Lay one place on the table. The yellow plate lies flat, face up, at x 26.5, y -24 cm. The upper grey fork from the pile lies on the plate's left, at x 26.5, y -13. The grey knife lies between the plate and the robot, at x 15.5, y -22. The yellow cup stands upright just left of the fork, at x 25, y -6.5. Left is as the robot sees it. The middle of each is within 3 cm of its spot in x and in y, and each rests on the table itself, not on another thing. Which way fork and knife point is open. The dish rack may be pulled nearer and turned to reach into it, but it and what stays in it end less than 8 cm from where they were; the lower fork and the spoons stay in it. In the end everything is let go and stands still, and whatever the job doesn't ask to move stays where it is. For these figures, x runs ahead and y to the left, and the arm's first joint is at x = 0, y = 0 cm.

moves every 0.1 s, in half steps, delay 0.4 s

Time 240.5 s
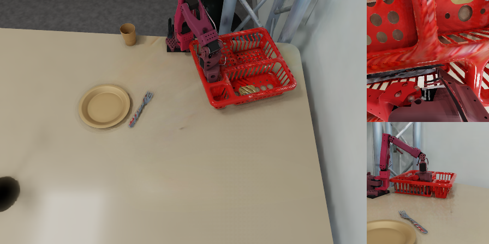C563 R525683380502600494512494401103

R500500506
R500500506
R499502504
R497502503
R497502505
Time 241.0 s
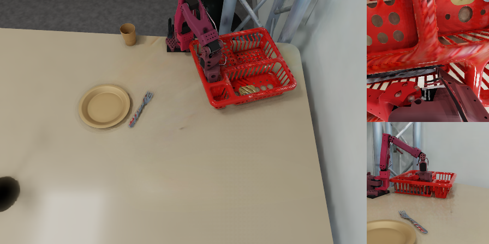C563 R525683380502600494512494401103

R499500503
R499490503503500501492
R497480505503498501492
R497476505500498500480
R495476506500498500485
R495476506500498500471
R494476506503498501479
R494476508503500501468
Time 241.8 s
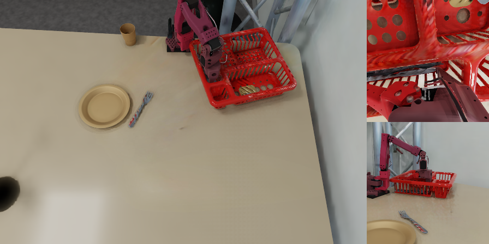C563 R526680380502600494512494401094

R492476509503500501478
R494488506503500501486
R495498504
R495502504
R497502503
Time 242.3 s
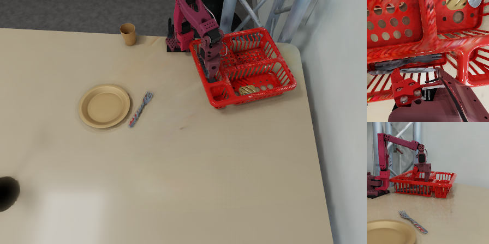C563 R525674381503600493512493401053

R497502503
R495502504
R497500503
R497500503
hold
R497494503503500501494
R495488504500500500494
R495484506500500500490
R494484506503500501493
R493484504503500501489
R495484504500500500492
